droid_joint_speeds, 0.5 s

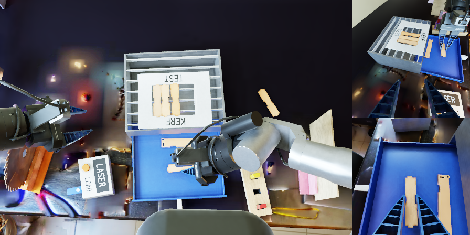R joints -57 -50 83 -94 -92 35 -144, 284 -19 40, -9 57 -82, 99 15 -1, 20. L joints -13 74 -24 -97 -55 -50 -9, 364 226 187, 28 -75 -60, -94 -34 0, 45. Camera 134 2 1142, 25 1 -97, 2 -100 0

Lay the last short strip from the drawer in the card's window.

[0.03, -0.23, -0.15, -0.58, 1.06, 0.02, 1.66, 0.87, 0.00, 0.00, 0.00, 0.00, 0.00, 0.00, 0.00, 0.55]
